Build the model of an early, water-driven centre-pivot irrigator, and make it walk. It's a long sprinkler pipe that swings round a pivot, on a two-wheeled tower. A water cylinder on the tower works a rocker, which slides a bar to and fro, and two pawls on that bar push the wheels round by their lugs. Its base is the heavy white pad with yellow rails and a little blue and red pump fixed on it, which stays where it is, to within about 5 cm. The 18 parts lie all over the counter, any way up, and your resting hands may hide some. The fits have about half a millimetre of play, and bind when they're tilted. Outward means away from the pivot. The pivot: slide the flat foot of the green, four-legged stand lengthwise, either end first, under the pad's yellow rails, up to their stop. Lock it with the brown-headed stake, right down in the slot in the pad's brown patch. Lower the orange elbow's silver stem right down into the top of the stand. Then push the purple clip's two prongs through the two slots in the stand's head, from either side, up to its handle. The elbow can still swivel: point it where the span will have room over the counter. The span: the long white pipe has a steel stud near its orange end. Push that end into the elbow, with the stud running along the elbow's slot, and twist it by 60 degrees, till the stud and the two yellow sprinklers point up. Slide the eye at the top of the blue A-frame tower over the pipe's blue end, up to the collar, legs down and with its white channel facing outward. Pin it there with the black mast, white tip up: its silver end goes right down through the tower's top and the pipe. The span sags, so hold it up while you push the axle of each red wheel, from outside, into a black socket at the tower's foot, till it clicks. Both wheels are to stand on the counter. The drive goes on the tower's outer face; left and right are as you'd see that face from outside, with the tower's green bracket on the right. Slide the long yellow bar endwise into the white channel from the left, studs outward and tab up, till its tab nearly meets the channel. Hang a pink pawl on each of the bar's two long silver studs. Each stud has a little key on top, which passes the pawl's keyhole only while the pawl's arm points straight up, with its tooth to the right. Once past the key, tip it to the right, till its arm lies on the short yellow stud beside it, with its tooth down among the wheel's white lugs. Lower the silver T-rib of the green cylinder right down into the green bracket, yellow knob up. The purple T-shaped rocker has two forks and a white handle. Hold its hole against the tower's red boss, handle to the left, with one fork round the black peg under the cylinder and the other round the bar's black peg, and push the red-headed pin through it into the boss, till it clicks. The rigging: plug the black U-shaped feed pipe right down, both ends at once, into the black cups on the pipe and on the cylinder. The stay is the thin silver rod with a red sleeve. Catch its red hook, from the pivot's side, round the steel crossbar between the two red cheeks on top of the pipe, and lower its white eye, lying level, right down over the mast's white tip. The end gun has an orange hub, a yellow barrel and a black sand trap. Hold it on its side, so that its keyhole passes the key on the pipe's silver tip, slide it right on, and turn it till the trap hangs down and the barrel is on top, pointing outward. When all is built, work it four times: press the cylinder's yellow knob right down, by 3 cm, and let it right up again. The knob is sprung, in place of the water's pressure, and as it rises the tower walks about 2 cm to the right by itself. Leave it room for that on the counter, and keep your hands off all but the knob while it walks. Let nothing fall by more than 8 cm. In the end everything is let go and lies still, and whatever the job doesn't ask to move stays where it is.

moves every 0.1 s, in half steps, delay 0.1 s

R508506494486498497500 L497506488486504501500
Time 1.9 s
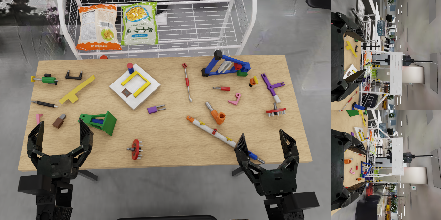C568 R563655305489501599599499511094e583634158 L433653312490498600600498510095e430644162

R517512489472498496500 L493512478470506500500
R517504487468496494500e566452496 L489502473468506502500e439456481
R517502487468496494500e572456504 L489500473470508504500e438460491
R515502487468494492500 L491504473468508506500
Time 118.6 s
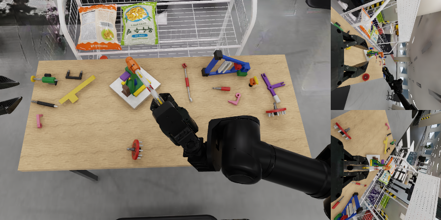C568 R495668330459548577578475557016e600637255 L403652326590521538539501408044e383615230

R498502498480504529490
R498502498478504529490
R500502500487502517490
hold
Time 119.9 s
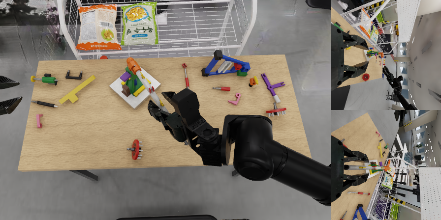C568 R494668330450549571582501557037e604638250 L403652326590521538539501408044e383615230

R502504498
R502504496
R507498488
R511490479
R518482469
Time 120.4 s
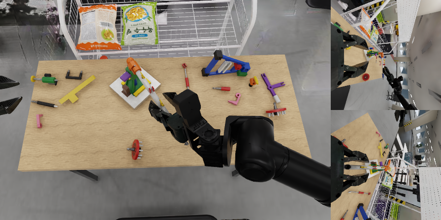C568 R495668329450549571582501557037e604637249 L403652326590521538539501408044e383615230

R522478463
R530456472504504504500
R535436480508510508500
R533454512508512508500
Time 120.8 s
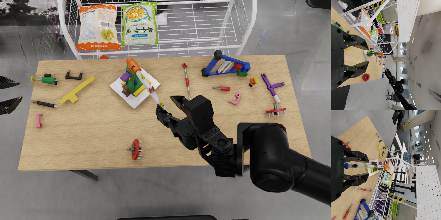C568 R502660324451546574584501554037e611634245 L403652326590521538539501408044e383615230

R532480542508510508500
R537494556508510506500
R543504556506512506500
R547508557506512508500
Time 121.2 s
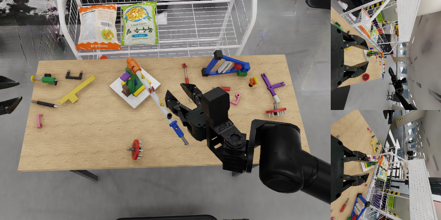C568 R508654332454538580587504548037e614632242 L403652326590521538539501408044e383615230

R549512555506512506500
R553514549506512506500
R556516543508512506500
R558520541506512506500e503510474
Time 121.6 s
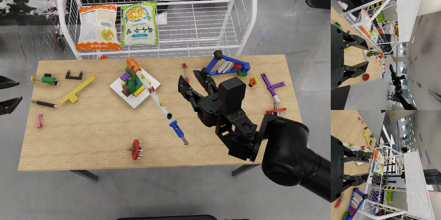C568 R518654343459530586591507541037e616632239 L403652326590521538539501408044e383615230

R558526535506510506500
R562526534506512508500
R562532532504512506500
R560538529506512506500
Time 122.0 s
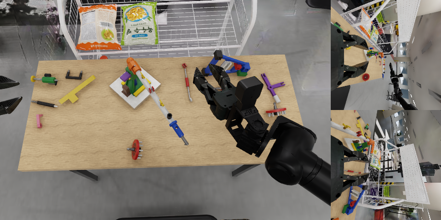C568 R530658351464523590593511535037e616634234 L403652326590521538539501408044e383615230

R559546525506512506500
R555552521506512506500
R551554519506512508500
R549562515506512508500
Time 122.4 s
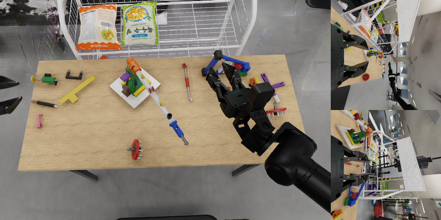C568 R540664356470516594595513528037e615637231 L403652326590521538539501408044e383615230

R547564513506510506500
R545568511504510506500
R543570512504512506500
R539570510506512506500e447544489
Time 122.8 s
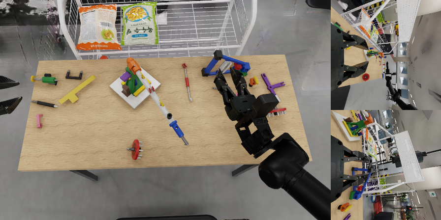C568 R550676360476508597596519522037e608644228 L403652326590521538539501408044e383615230

R532568510504512506500e440544493
R524564509502512506500
R516550509504508504500
R512540507502506504500
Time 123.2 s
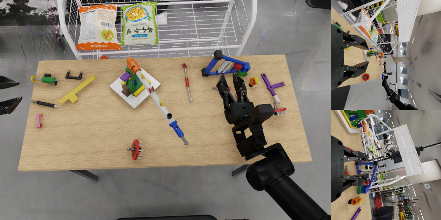C568 R555688362483503599596523516037e597652227 L403652326590521538539501408044e383615230

R512530507502506502500
R505522510
R499516514
R499510514500502502500
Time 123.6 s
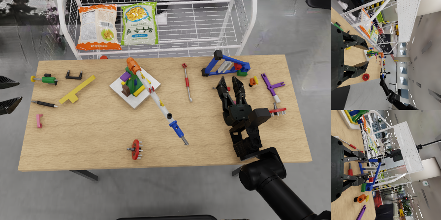C568 R557693363486502599596524513037e590655229 L403652326590521538539501408044e383615230

R499510512
R499512512502502502500
R499512512
R497512510
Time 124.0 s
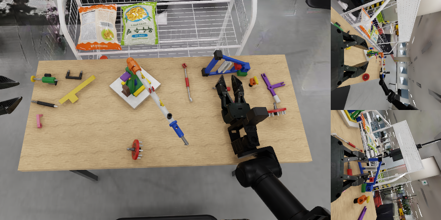C568 R556695366487500599596526512037e587656232 L403652326590521538539501408044e383615230

R502506506
hold
hold
hold
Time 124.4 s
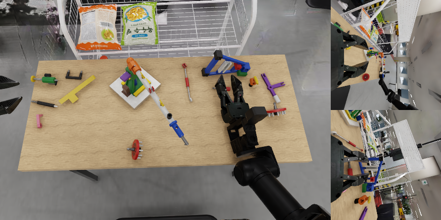C568 R557696366487500599596525512037e585656233 L403652326590521538539501408044e383615230

hold
R497500520
R496502540500502500500
R496500542
R498500534
R501502526
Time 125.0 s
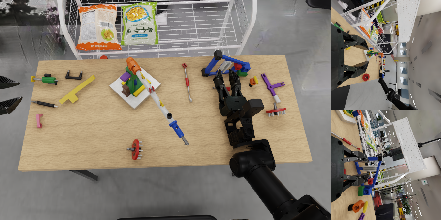C568 R555696373488500599596526512037e580656238 L403652326590521538539501408044e383615230

R501500524
R501502512498502500462
R504500504500502500462
R500502500500500500473
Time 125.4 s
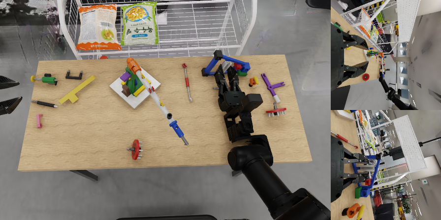C568 R555696377489500599596526511025e577655243 L403652326590521538539501408044e383615230

R500502500500500500479
R500502500498500500479
R500502500498500500479
R500492498
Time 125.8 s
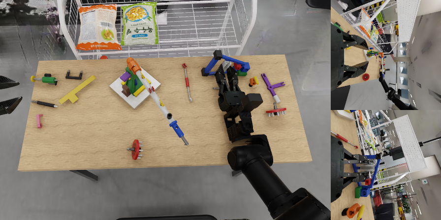C568 R556696377489500599596526511022e577655243 L403652326590521538539501408044e383615230

R498484498
R496470498
R494462498
R494474498
